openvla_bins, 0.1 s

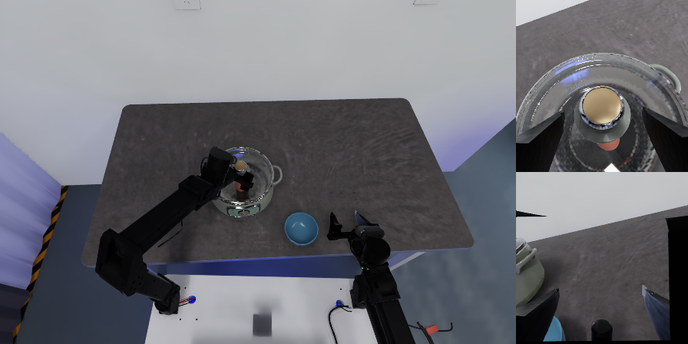R 287 144 928, -20 -70 69, 95 3 31, 91. L -68 -8 942, 35 -24 90, 88 41 -23, 79. Camera 986, 2 -53 -85

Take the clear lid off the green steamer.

128 128 128 128 128 128 255 129 127 130 128 128 128 221
